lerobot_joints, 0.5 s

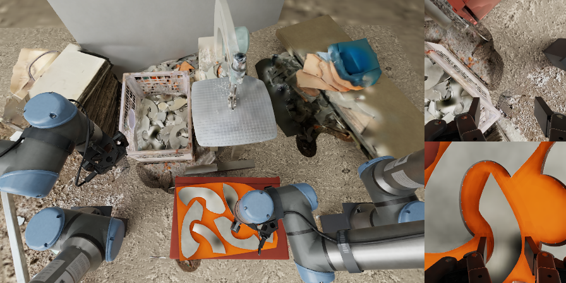R joints 11 -104 -119 -47 90 -139, 41 -41 155, 0 0 -100, -86 52 0, 43. L joints -101 -52 -130 -87 90 -241, 204 378 329, 0 0 -100, -75 66 0, 60. Camera -9 68 967, 40 -1 -92, -1 -100 0
{"right_j1.pos": 10.7, "right_j2.pos": -104.5, "right_j3.pos": -118.7, "right_j4.pos": -47.2, "right_j5.pos": 90.0, "right_j6.pos": -139.2, "right_grip.pos": 49, "left_j1.pos": -101.1, "left_j2.pos": -52.4, "left_j3.pos": -130.4, "left_j4.pos": -87.3, "left_j5.pos": 89.9, "left_j6.pos": -240.5, "left_grip.pos": 68}

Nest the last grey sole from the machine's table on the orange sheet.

{"right_j1.pos": 11.2, "right_j2.pos": -96.5, "right_j3.pos": -115.9, "right_j4.pos": -58.0, "right_j5.pos": 90.1, "right_j6.pos": -138.7, "right_grip.pos": 68, "left_j1.pos": -101.1, "left_j2.pos": -52.4, "left_j3.pos": -130.4, "left_j4.pos": -87.3, "left_j5.pos": 89.9, "left_j6.pos": -240.5, "left_grip.pos": 69}
